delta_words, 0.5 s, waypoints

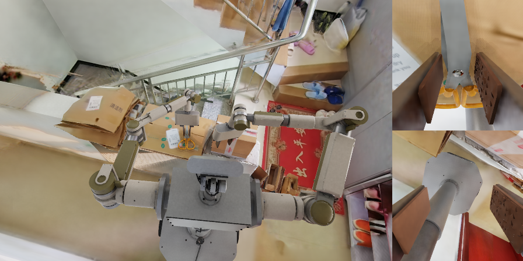R 164 1024 482, -10 99 -5, 96 11 27, 59. L -34 1261 662, -2 92 -39, 100 0 -5, 29. Camera 1360, 2 88 48, 100 -2 0

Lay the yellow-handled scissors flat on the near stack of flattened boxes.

R left 2 down 1 near 2 tipaway 0 close 1 L down 5 tipaway 0 close 6
